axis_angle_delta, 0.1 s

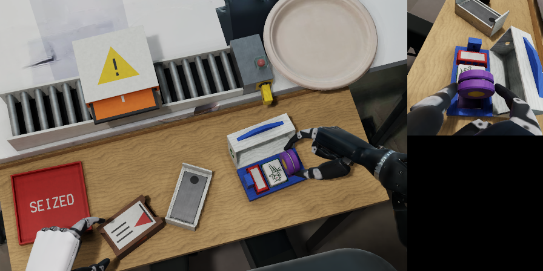R 417 -142 -3, -7 79 -61, 96 22 18, 43, tips -15 79 179, -17 140 189, -23 86 125, -40 84 125, -57 84 117. L 319 211 49, 21 -79 -58, 90 -7 42, 62, tips 21 84 170, 21 164 175, 26 105 118, 46 107 114, 62 108 107. Camera 123 74 1121, 31 -5 -95, -17 -99 0

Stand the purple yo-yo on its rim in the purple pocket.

right position: 0.0 0.0 0.0; rotation: 0.15 -0.40 -0.90 0.2; gripper: 0.0; thumb: 0.0 0.0 0.0; index: 0.0 0.0 0.0
left position: 0.0 0.0 0.0; gripper: 6.6; thumb: 0.0 0.0 0.0; index: 0.0 0.0 0.0
